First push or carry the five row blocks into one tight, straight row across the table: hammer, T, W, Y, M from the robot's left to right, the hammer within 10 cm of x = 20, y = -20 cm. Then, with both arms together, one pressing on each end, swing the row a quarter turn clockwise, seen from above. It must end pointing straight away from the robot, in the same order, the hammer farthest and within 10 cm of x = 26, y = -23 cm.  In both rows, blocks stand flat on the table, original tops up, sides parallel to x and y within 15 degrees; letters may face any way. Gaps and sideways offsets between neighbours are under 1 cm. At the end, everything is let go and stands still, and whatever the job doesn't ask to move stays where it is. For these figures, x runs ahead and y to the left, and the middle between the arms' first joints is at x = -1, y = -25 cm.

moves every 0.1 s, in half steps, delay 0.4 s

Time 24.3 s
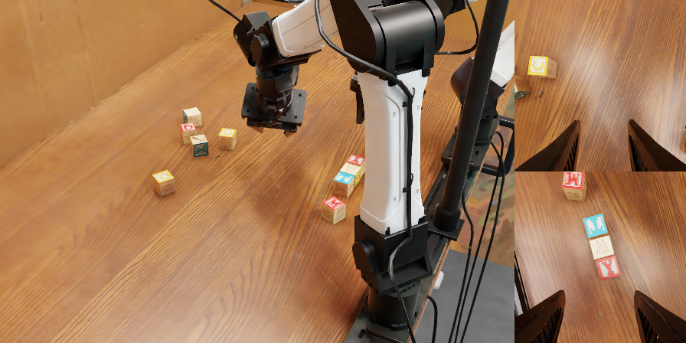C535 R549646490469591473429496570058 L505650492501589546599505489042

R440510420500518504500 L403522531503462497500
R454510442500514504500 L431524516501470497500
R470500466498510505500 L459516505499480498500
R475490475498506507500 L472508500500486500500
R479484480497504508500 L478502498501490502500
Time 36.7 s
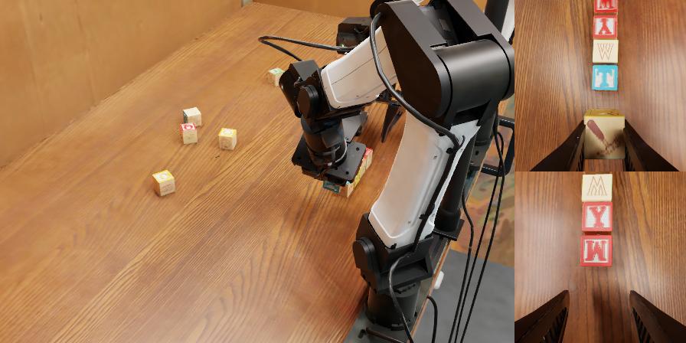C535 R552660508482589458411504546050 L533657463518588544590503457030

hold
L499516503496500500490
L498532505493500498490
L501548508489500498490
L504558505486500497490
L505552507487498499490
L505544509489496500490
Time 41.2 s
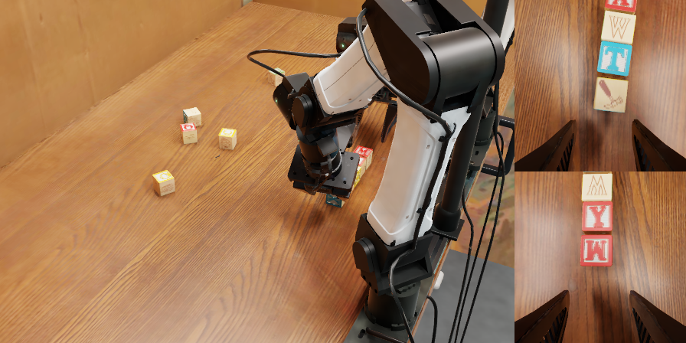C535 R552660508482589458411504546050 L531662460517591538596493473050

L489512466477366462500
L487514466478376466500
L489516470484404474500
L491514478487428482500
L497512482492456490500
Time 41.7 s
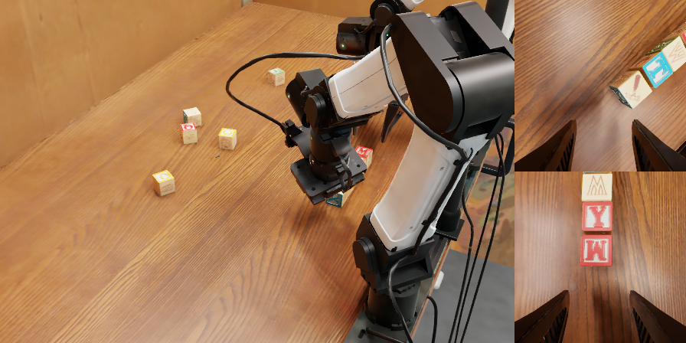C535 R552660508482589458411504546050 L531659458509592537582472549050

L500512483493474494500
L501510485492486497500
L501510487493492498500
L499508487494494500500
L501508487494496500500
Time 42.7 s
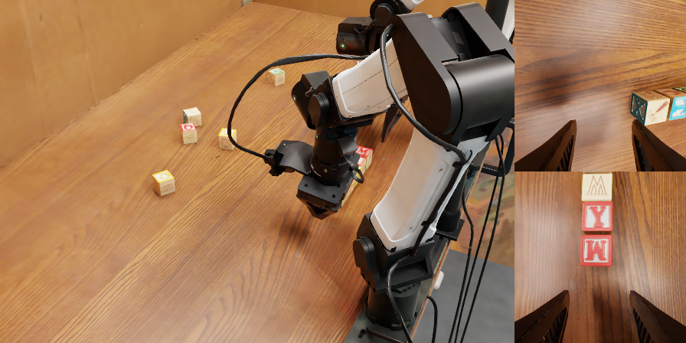C535 R552660508482589458411504546050 L529660457504595532540469586050

hold
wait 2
R501510497500500496460 L501508504500500500460
R502520495501500491460 L503514507499500498460
R498524490500500489473 L508516521502500499472
R494524485500500489490 L513514534505500502490
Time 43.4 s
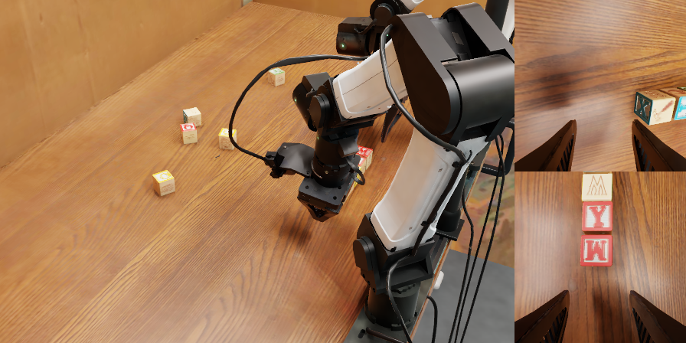C535 R552660508482589458411504546050 L530661456504595531540470587050

R489514476502500493500 L519510544510498503500
R485506472 L521506550512496504500
R485500472 L521502550514494503500
R487498473 L518500547514494503500
R489498476 L511498534510494503500
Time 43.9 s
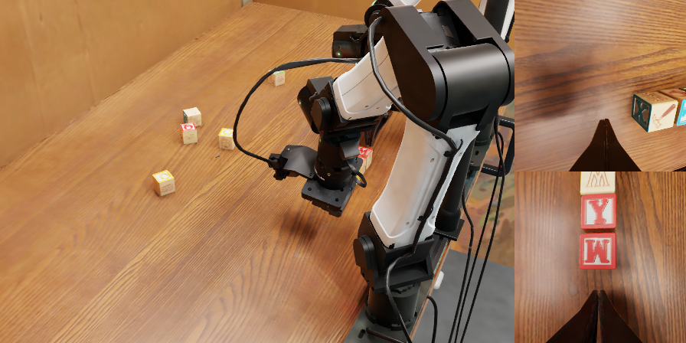C535 R552663507488590457412510546000 L532664459504595531542470586000

R488498481 L507498523504494500500
R491498486 L500496517
R493496488 L501492519
R494494490 L500488522506500500500
R494494490 L500488522507500502500
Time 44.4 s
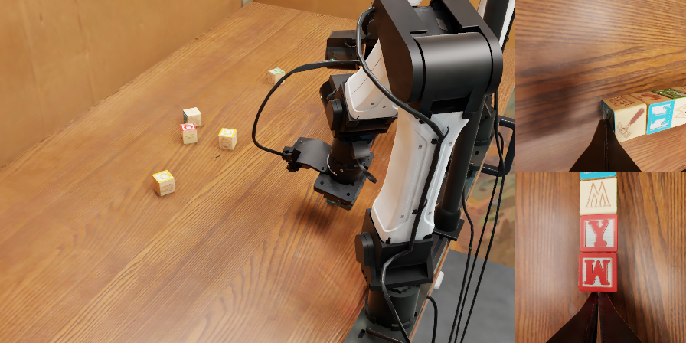C535 R550664502490590458412512547000 L536665467502593538542465584000

R494494490 L500486522507500502500
R494494490498496505500 L500486522509500501500
R495494491497498503500 L500486522508500499500
R496494491 L502486521508500499500
R495494491495498504500 L503486518506502498500
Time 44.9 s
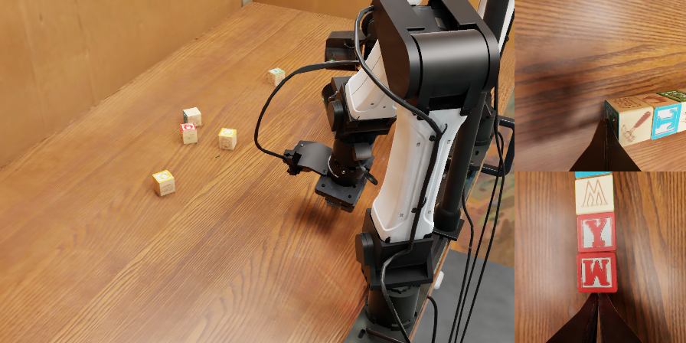C535 R550664502490591459413512548000 L536666466501593536541467585000

R495494491495498504500 L503486518506502498500
R496496491494498502500 L503486518506502498500
R496496491494498502500 L504488516506502498500
R496494491493498503500 L506490515506502498500
R496494491493498503500 L506490515506502498500
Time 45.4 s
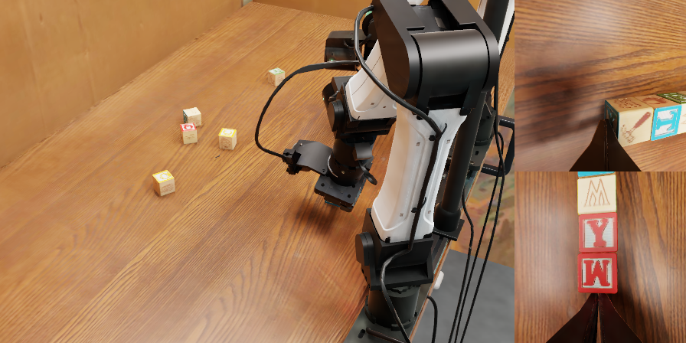C535 R550664502490591460413511548000 L535666467499593536541467585000

R496494484493504503500 L502482527507506497500
R494494479494508502500 L496474540512510498500
R498494473493518503500 L489474543512522498500
R509494462487528499500 L483476541512534498500
R516496453484542498500 L483480545511552496500
R515496449481554496500 L487484545510566492500
R510494449481562496500 L495486549508578488500
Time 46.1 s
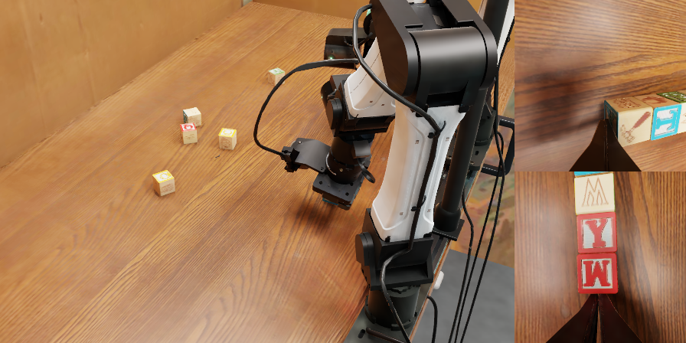C535 R548664503487593464414507550000 L534666468498593536541468585000

R506492453481568496500 L506486549510586486500
R497492458484572498500 L516490547511590483500
R489490466487576499500 L527494543511592479500
R480492476489580498500 L537500535509592477500
R473492487494584500500 L544504530507592474500
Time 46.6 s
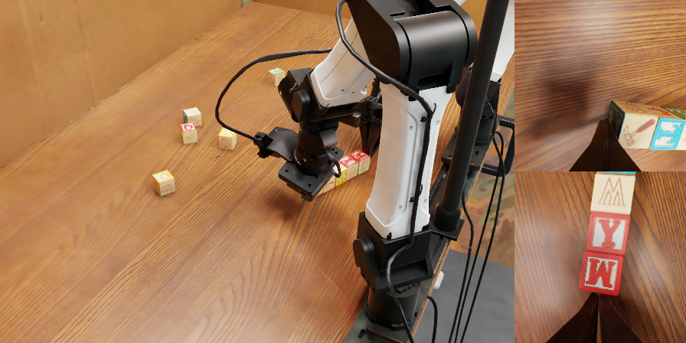C535 R551664497476592470429505571000 L522666472501594533560473575000

R467494498498590501500 L548506524505590474500
R462496506503594503500 L549508522504588473500
R456498519508598505500 L549508516503584473500
R448498526511600506500 L545512513501582476500
R439492530511600513500 L541512508502578478500
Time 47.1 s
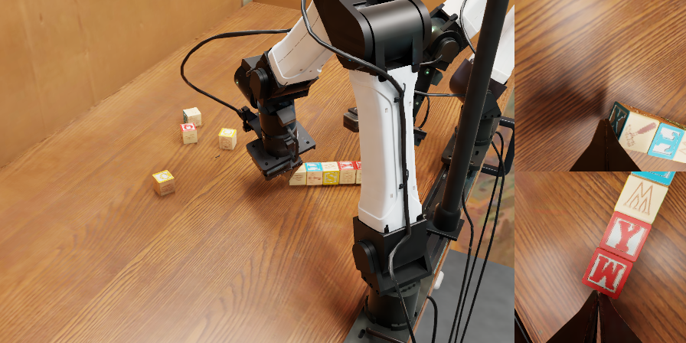C535 R552663484469590470457515589000 L514665480515595528587474541000

R431482526510598520500 L536514505501576480500
R432480530510592522500 L539514500499570481500
R433478532511586524500 L540516498498564484500
R436478533511574524500 L540516493496554484500
R439478536514564525500 L543516488496548484500
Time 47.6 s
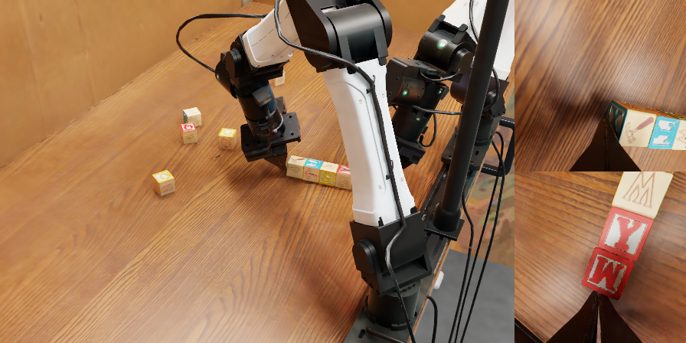C535 R551664477465592482499519598000 L514665486530594516595470498000

R447480542516552524500 L542518480494536483500
R453482546519542523500 L543518473489528483500
R457482549521532522500 L542518469487518483500
R458482546523524521500 L541516467487512483500
R460482545523520521500 L542516465487508483500
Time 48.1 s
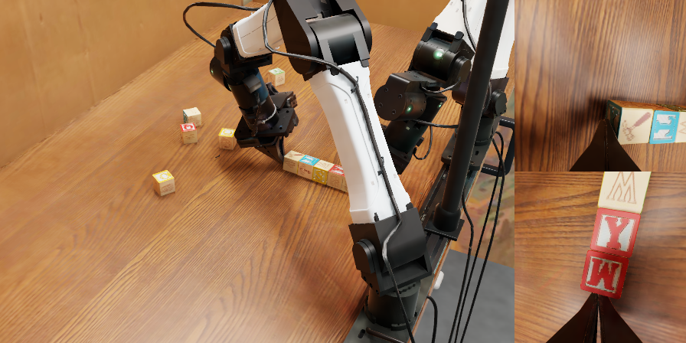C535 R546664473461592493534521592000 L512665490534594507589470467000

R460482545523518521500 L541518463487508483500
R460482547523518521500 L541518463485508482500
R462482547525518520500 L540516465487506483500
R460480545523516521500 L538516470488504485500
R460480547523516521500 L537514473488502485500
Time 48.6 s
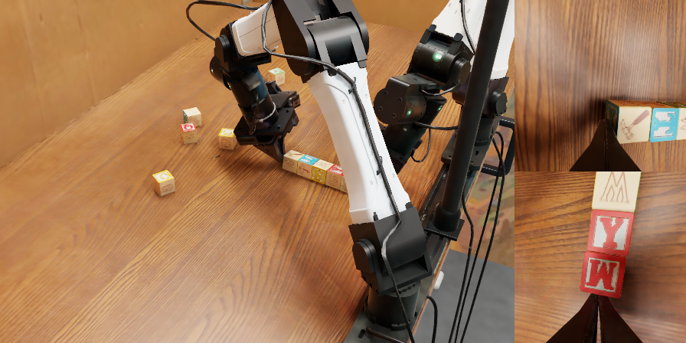C535 R545664473460592495541523588000 L512665491534594506587471460000

R460480547524516523500 L537514473488502485500
R460480547524516523500 L537516473488502485500
R487484533518514508500 L515512484499502487500
R516490520510510494500 L492508497510502492500
R524484508504508488500 L478504504516502496500
R528480494497504486500 L459500509520500503500
R521466492495502491500 L453484507520498507500
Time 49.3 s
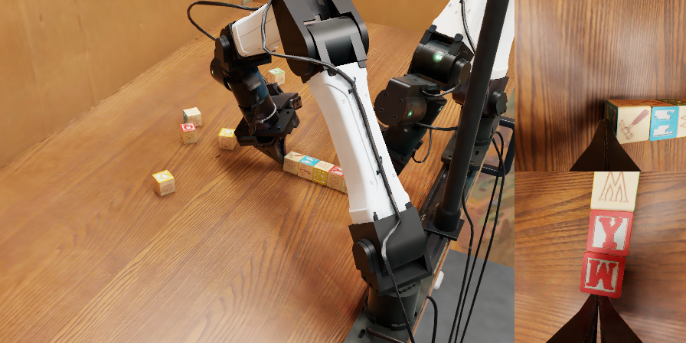C535 R546664473461592495541522588000 L512666490535594504586470458000

R517454500 L452466499516496509500
R509440512 L460442496514496510500
R503432520502504506500 L465420498517496511500
R495452519503504507500 L466428500515496511500
R489476515503504507500 L465446498512496508500
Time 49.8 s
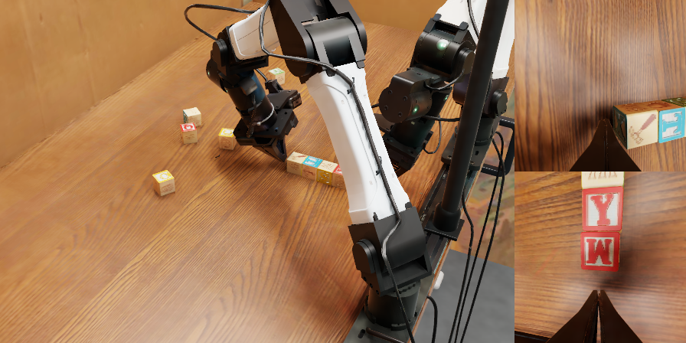C535 R553661473473596496545516588000 L512666493538592511584471453000

R489494517508504505500 L465468498509494507500
R493498520510504505500 L465474498507494508500
R491498521510504505500 L465474498507494508500
R488498520508504505500 L465474498507494508500
R489498517508504505500 L470476501507496508500
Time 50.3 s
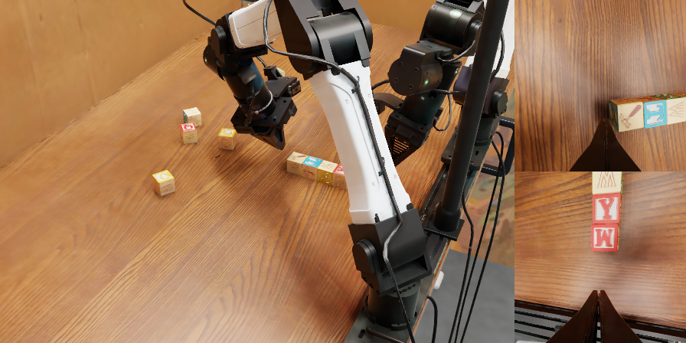C535 R555652472473596492545520587000 L511659493537592515583474451000

R490498514508502505500 L479480502505498509500
R494498511506502504500 L490488502502500506500
R494498507 L494498500
R497500503 L496502500
L497504499
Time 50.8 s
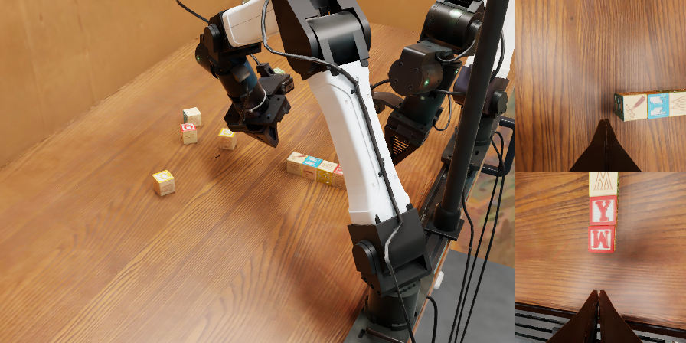C535 R555652473473596494545518588000 L508657492536592518585476453000

hold
hold
hold
R500480511505492502540 L495480476498490505540
R498460522510486505540 L490458452495480508540
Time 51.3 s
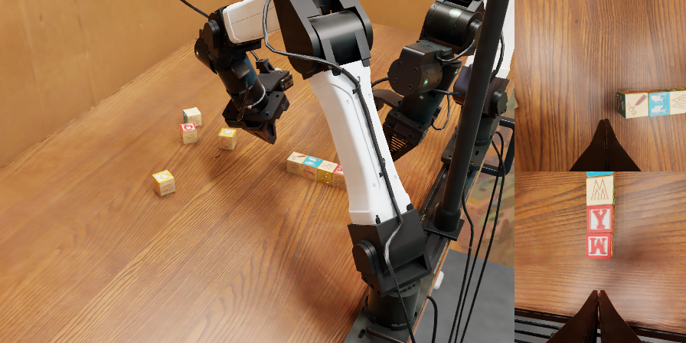C535 R554651475471596496545517587000 L507656493534592519585478452000

R489434543518472513540 L480432398488460520540
R479418557524460519521 L472422361482442526521
R479430562528454522511 L470440349478436528511
R479448557529450521500 L468462356478436526500
R489476545527458513500 L479500388476448516500
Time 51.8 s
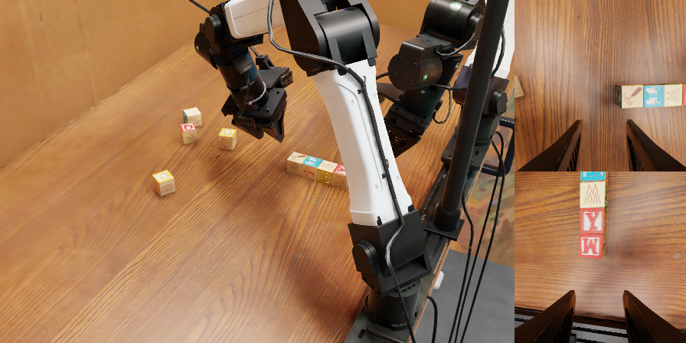C535 R555648478472596500543513590044 L506651489529593520588482456044

R493492533523466509500 L487524415478460509500
R500504517516478502500 L496532450482476503500
R504510509511486500500 L501528470487484499500
R506512504506494498500 L502522482493490498500
R506514504 L505520485495492498500
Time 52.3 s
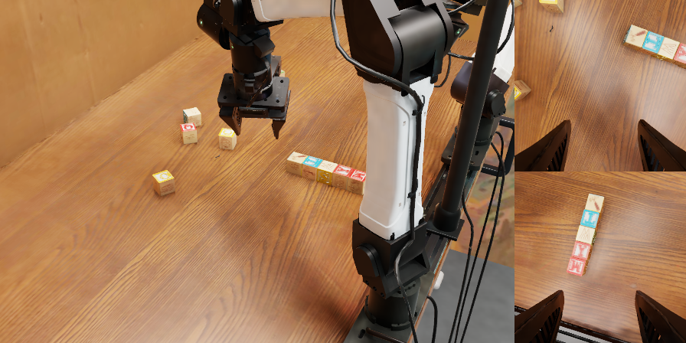C535 R551636489460591505521504598060 L501636465504598521599498489059

R505514502 L505518485495494498500
R505514502 L504518488495494498500
R505514502 L503514492495496498500
R505510502 L500510496
R503504501 L499506498
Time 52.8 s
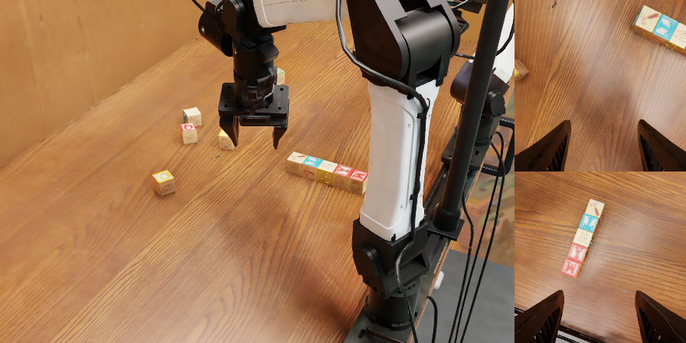C535 R551635491458591507514499599060 L500638461501599516600499495059

L501506497
L502506499
L500504500
hold
hold
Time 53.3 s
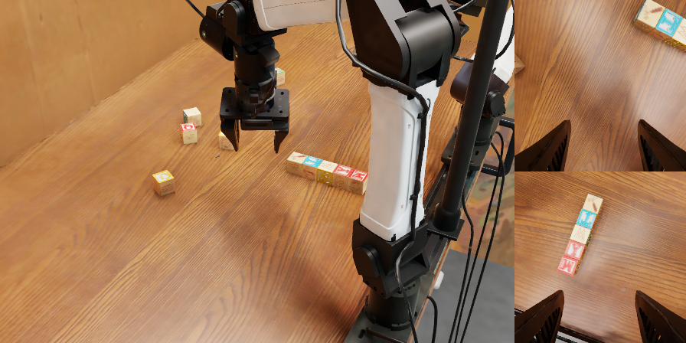C535 R551637491459591507514498599060 L501639460501599515600499497059

hold
hold
hold
hold
hold
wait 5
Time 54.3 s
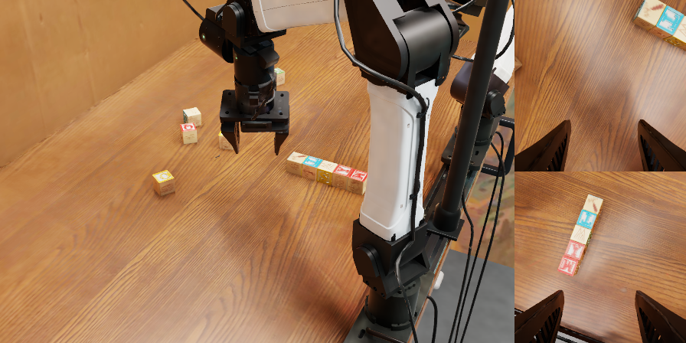C535 R551637491459591507514498599060 L501640460502599514600498497059

done
